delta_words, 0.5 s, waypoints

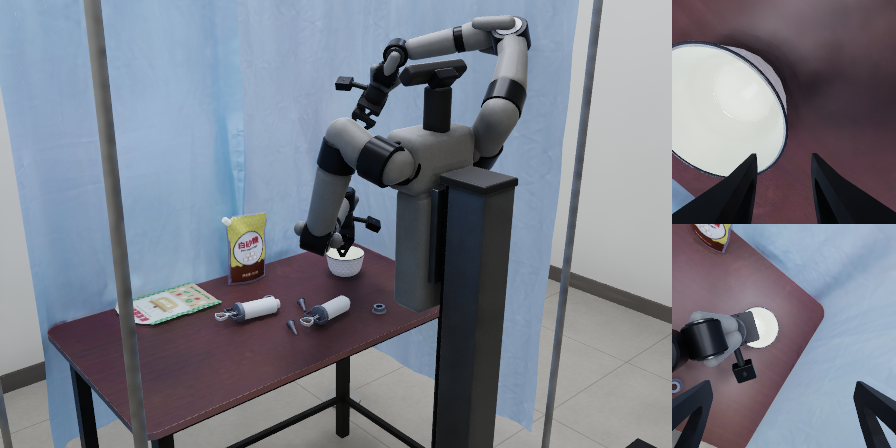R 69 423 1964, -35 84 41, 28 -33 90, 89. L 19 806 1984, -1 98 19, -1 19 -98, 34. Camera 907, 0 34 94, 100 0 0

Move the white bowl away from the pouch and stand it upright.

L right 8 down 46 away 11 tipaway 0 open 1
